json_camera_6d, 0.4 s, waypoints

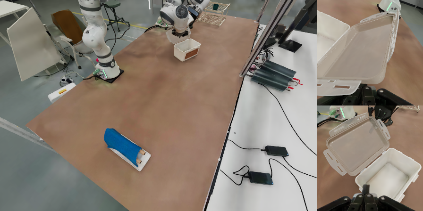R 173 -565 1083, 14 -13 98, 98 13 -13, 1. L 239 -749 1318, -64 74 23, -74 -67 10, 0. Camera 773, -3 -59 -81
{"right": {"position": [0.173, -0.565, 1.083], "rotation": [0.109, -0.984, -0.141, 0.984, 0.127, -0.125], "gripper": 0.001}, "left": {"position": [0.239, -0.749, 1.318], "rotation": [-0.226, 0.101, -0.969, -0.736, -0.669, 0.102], "gripper": 0.000}}

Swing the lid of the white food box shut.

{"right": {"position": [0.176, -0.573, 1.091], "rotation": [0.108, -0.984, -0.143, 0.984, 0.126, -0.124], "gripper": 0.000}, "left": {"position": [0.253, -0.750, 1.277], "rotation": [-0.275, 0.167, -0.947, -0.752, -0.651, 0.104], "gripper": 0.000}}
